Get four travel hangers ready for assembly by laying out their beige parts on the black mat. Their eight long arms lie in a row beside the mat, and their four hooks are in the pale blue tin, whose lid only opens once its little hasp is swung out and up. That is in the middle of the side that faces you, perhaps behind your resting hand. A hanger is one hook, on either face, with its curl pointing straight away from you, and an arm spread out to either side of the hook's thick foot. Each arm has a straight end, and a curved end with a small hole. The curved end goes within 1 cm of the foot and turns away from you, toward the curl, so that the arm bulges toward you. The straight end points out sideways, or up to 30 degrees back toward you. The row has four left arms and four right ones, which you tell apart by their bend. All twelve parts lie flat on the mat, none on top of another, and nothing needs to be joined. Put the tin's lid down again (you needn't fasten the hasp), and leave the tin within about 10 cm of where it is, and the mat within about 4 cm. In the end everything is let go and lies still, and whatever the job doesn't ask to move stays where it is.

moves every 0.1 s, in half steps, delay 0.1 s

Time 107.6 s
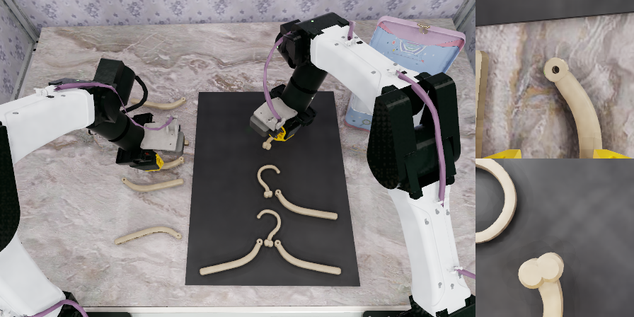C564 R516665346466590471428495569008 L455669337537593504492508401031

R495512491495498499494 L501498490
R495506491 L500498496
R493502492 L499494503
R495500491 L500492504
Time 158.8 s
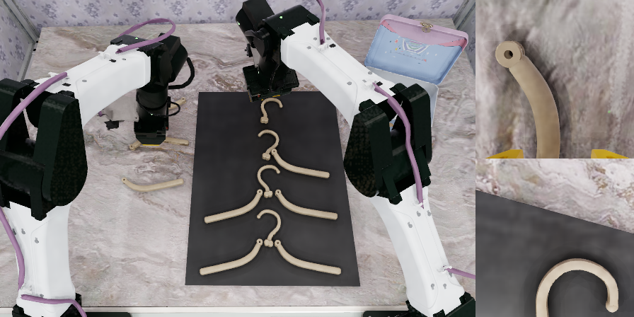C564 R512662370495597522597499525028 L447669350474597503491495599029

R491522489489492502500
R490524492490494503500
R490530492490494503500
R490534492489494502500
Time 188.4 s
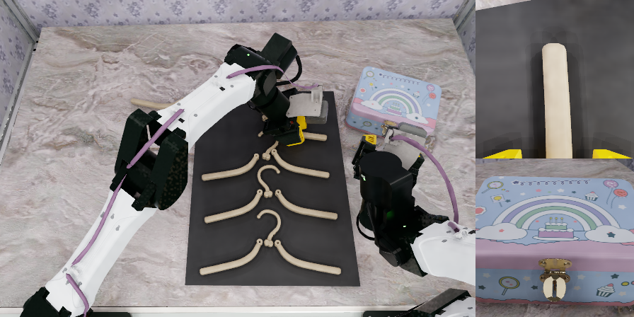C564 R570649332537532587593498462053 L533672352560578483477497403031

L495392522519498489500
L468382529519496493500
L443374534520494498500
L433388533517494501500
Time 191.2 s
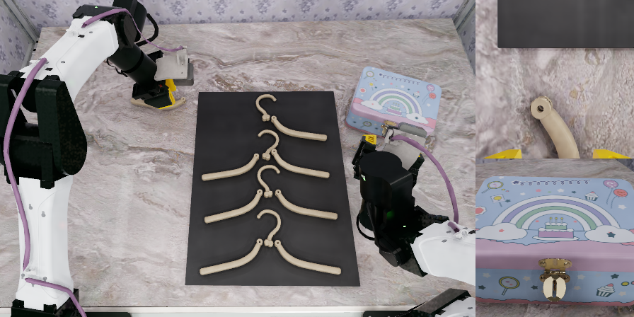C564 R570649332537532587593498462053 L458665375539592506500506400031

L473504502499502505500
L483510499498504504500
L486514497495504503500
L488518496495504503500
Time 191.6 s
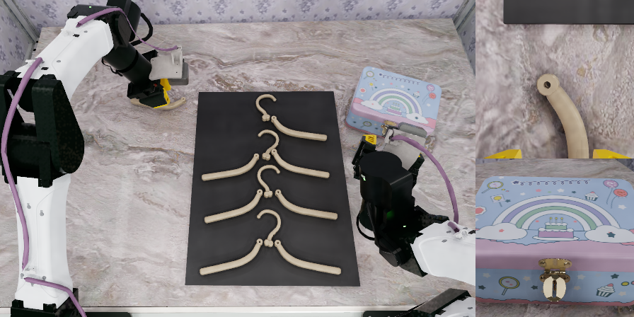C564 R570649332537532587593498462053 L455667375538592505501505400031

L488518496495504503500
L486510497
L487504498
L488498500
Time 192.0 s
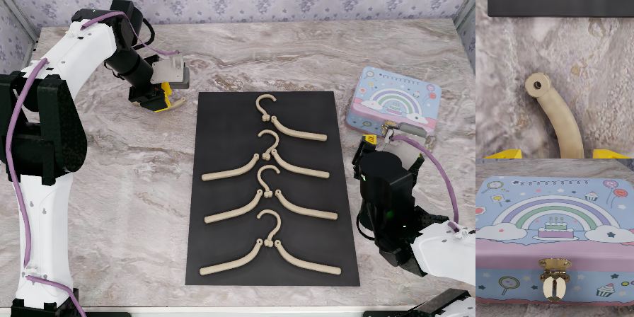C564 R570649332537532587593498462053 L455669375538593503501503400031

L488498500
L488498500
L487498498
L490498499
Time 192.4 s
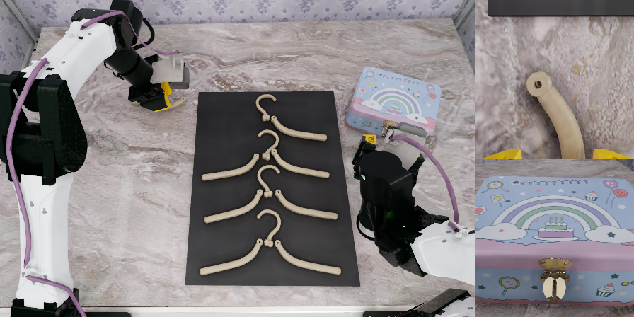C564 R570649332537532587593498462053 L455669375537593503500504400031

L492500498
L496502498
hold
hold
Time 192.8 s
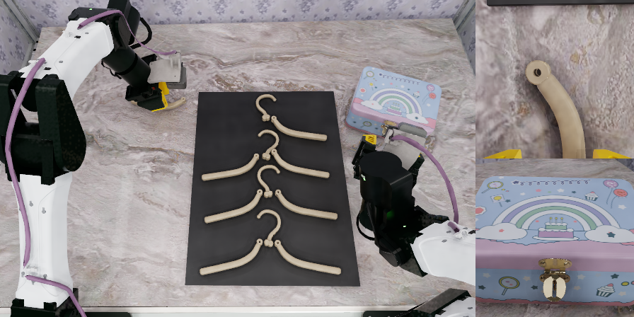C564 R570649332537532587592498462053 L453669375537593503499504400031

hold
L501514497496500500500
L500528493493500500500
L500532493493500500500
L500528493493500500500
L501520495
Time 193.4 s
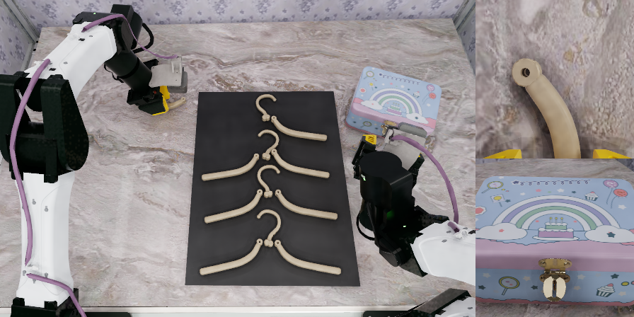C564 R570649332537532587592498462053 L453673374537593500499500400031

L500516496496500500500
L500516496
L499520494496498500500
L500524493493498500500
L499530491493498500500
L500522493496498500469
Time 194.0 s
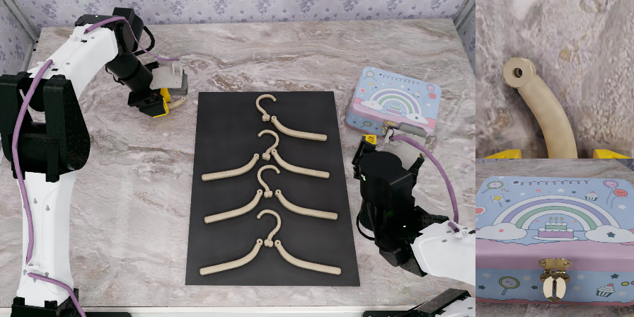C564 R570649332537532587592498462053 L453674374536593499499499400031

L500514496497498499469
L500508496497498499488
L501502497500498500489
L502488499502500499489
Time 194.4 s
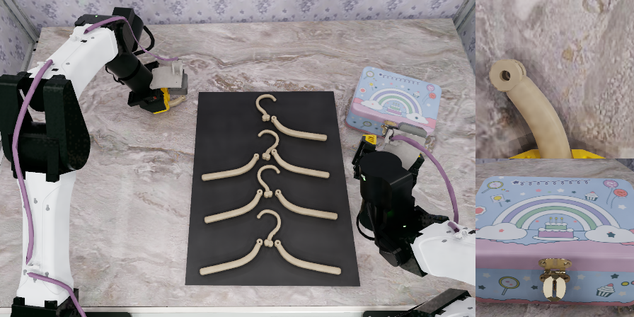C564 R570649332537532587592498462053 L453674374537593499499499400012

L501474502504500500489
L514448501509496499490
L528422500515492498490
L554414489513486499490
L575406485515478498490
L593410491519476496490
L598426492516472492490
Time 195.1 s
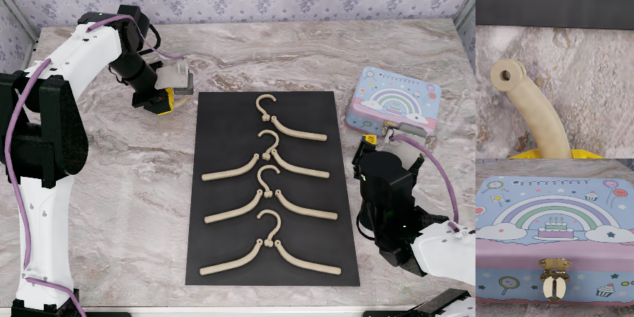C564 R570649332537532587592498462053 L459669369535594499503498400012

L592440494515468491490
L590448495515466491490
L566448505518472491490
L572444508520472490490
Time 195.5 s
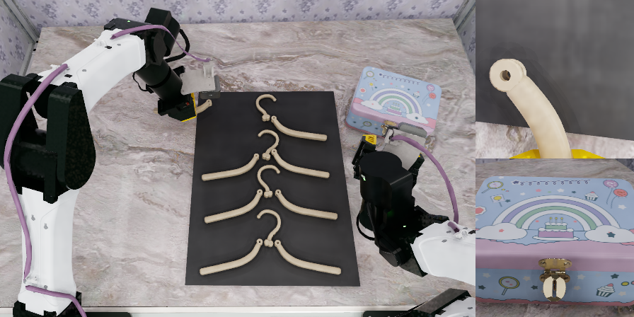C564 R570649332537532587592498462053 L473667362535594501514496401012

L580440508521470488490
L592438501521468488490
L575440504521474488490
L579438504521472485490
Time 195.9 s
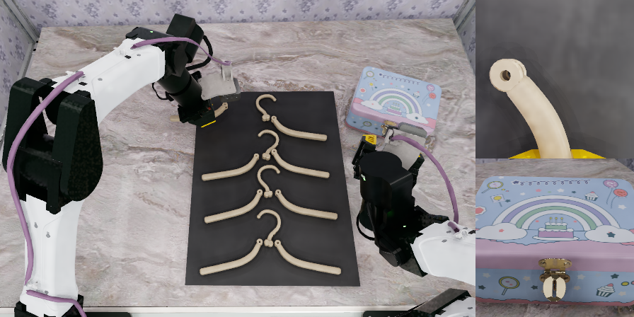C564 R570649332537532587592498462053 L482667360534594505523497403012

L579440504521470485490
L584440503521468485490
L574438507521474485490
L565450507520476486490
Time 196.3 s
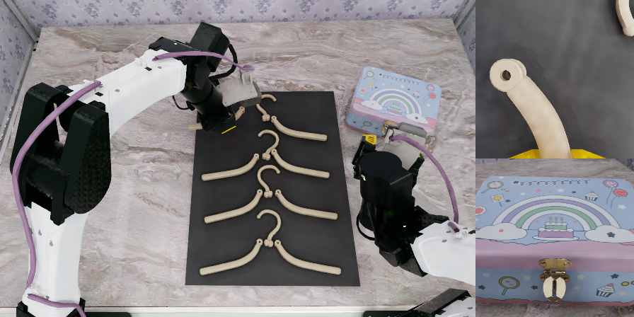C564 R570649332537532587592498462053 L492667356534594510533498405012

L551458511516478488490
L545464513517480490490
L539468514515482491490
L539470511514486489490
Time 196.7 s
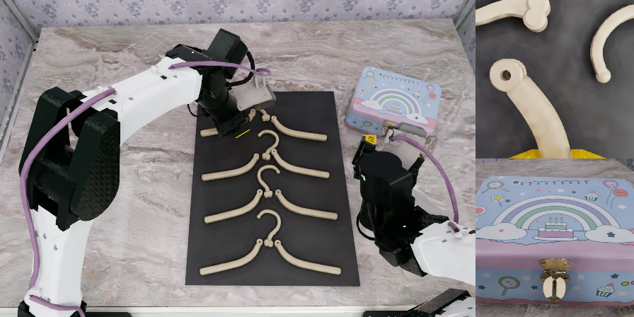C564 R570649332537532587592498462053 L498667354533594513539499408012

L531476512513488490490
L523482514511490491490
L518488515510492494490
L518494515510494494490
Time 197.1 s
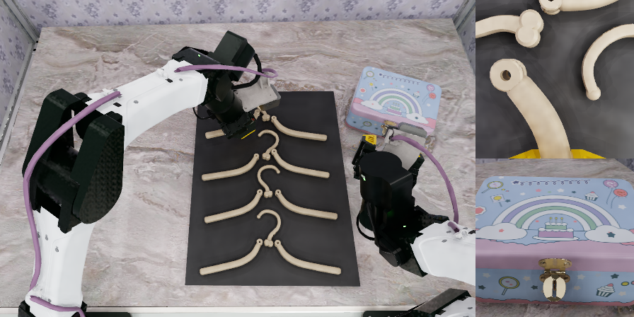C564 R570649332537532587592498462053 L500667354533593514542499409012

L519500512509496495490
L519500512508496493490
L521500511508496493490
L521498511508496493490
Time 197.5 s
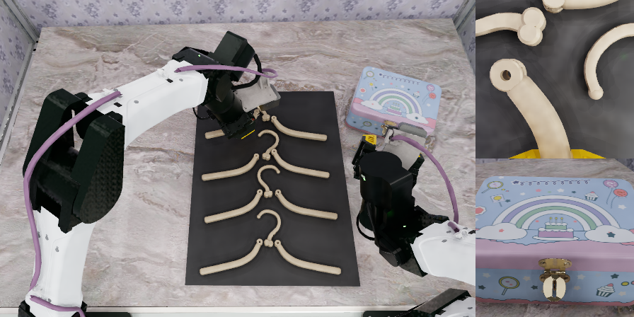C564 R570649332537532587592498462053 L499667354532594514543499410012

L521498511509496492490
L521496511509496492490
L521496511509496492490
L519494512509496495490
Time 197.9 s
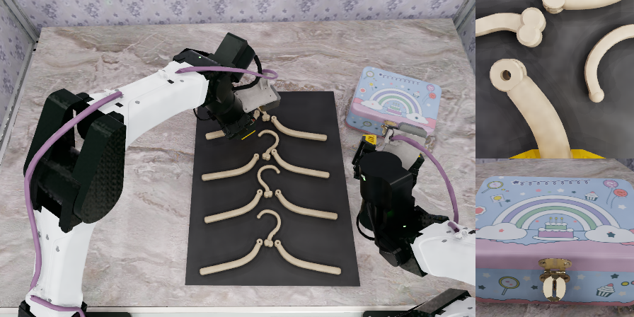C564 R570649332537532587592498462053 L500668354533593515544499410012

L514492512509498495490
L506492510505498497490
L501494506
L499496503
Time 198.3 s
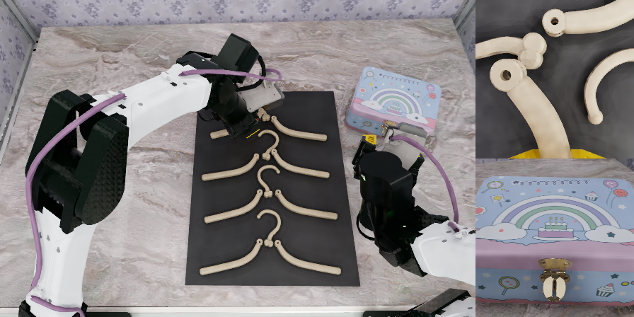C564 R570649332537532587592498462053 L502668355535592518545501410012

L498496501
L498496501
L498496501
L498496501
L498496501
L498496501
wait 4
L497496502500504500490
L495496503500508500490
L493496504500512500490
L491496505500516500490
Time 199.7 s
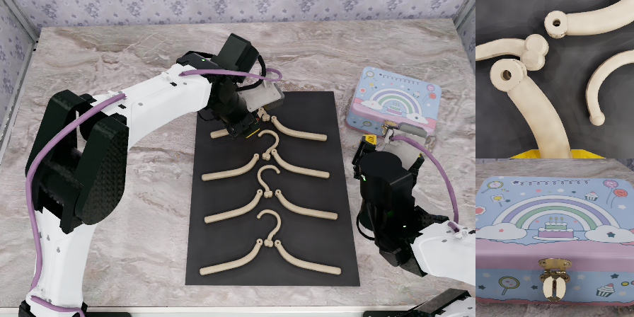C564 R570649332537532587592498462053 L502668355535592518544501410012

L493498504500514500490
L495502499497512499490
L499504494496510500490
L502504492495508499490
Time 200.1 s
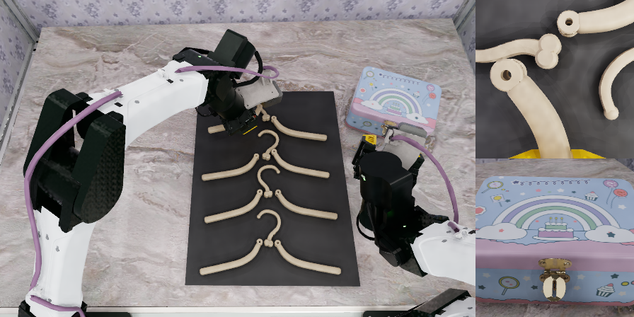C564 R570649332537532587592498462053 L501667357535592519541504409012

L502504492495506499490
L500506493495506499490
L500506493495504499490
L500508496
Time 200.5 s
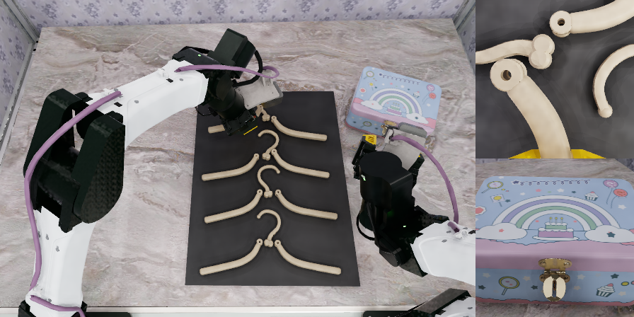C564 R570649332537532587592498462053 L501666356535592518539503408012

L499508498
L499508498
hold
hold
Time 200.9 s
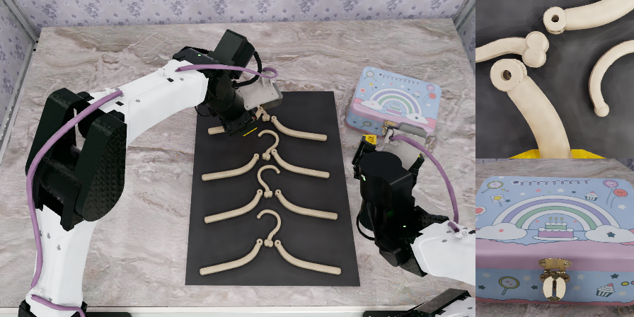C564 R570649332537532587592498462053 L501667356536592515538501407012

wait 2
L499512498496494500490
L498524497491488501490
L497530495489484502490
L495530496489482502490
L498524497491486501490
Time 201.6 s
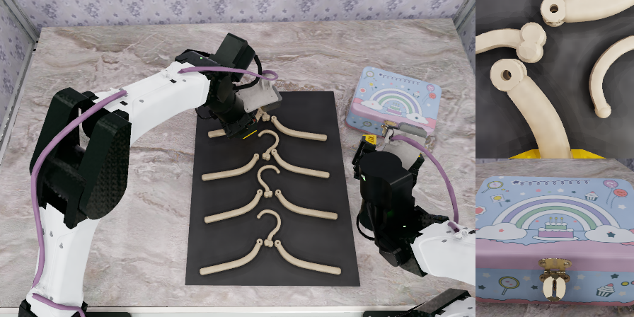C564 R570649332537532587592498462053 L501670355535593514540498408012

L498522497494490501490
L500502500497492499521
L502482503502494496521
L503464505506494494517
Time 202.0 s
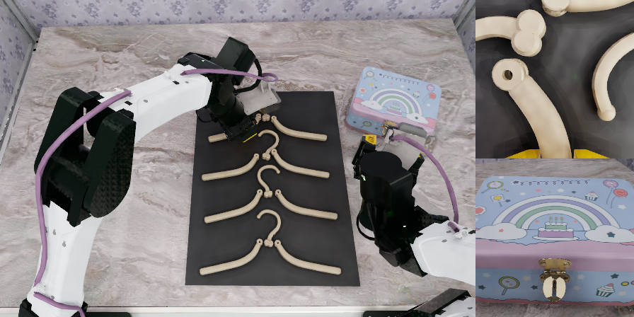C564 R570649332537532587592498462053 L501672355534593512542496410023

L504452507508494493500
L506420506513496490500
L509386504518498487500
L510356482519506489500
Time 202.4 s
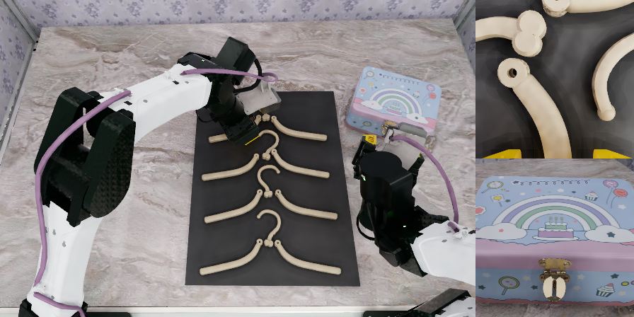C564 R570649332537532587592498462053 L501671355534593513543497410031

L510338459521514492500
L510340431515524498500
L508352409511530503500
L510362396510536508507
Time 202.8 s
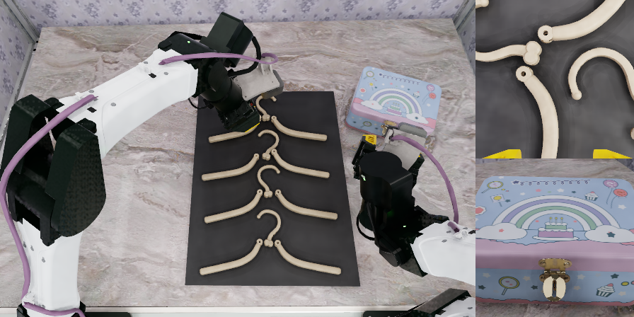C564 R570649332537532587592498462053 L502650350538591517536503407031

L505366392510536508507
L499362393512536509507
L493360395512536509500
L489364397512534509506
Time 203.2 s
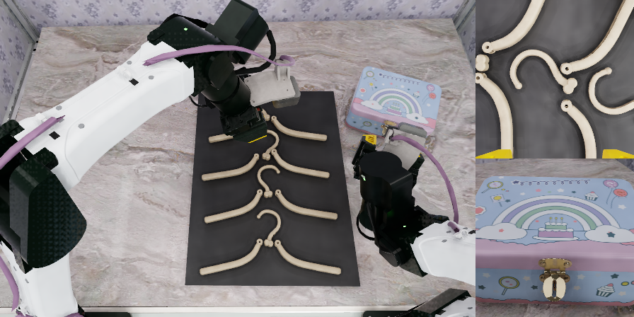C564 R570649332537532587592498462053 L505635337538592512519505402040

L486370399513534511500
L481398414511526510500
L477420430509520511500
L472448454508510509500
